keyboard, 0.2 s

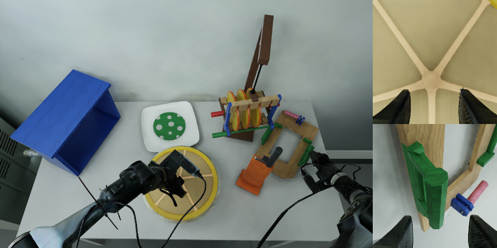R 458 873 366, -14 56 82, -56 -72 40, 41. L -50 772 258, 30 91 29, 71 0 -71, 35. Camera 944, -2 86 51, 100 2 0

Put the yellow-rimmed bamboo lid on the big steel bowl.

-
